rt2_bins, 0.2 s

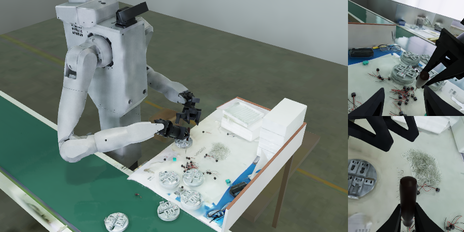R 413 58 154, 26 75 -61, 95 -10 28, 15. L 401 141 184, 64 -77 -9, -73 -64 23, 47. Camera 1230 -1276 1348, -46 68 -56, 83 56 0

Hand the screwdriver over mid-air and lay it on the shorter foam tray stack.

0 129 125 131 148 144 114 255 127 120 129 123 123 110 120
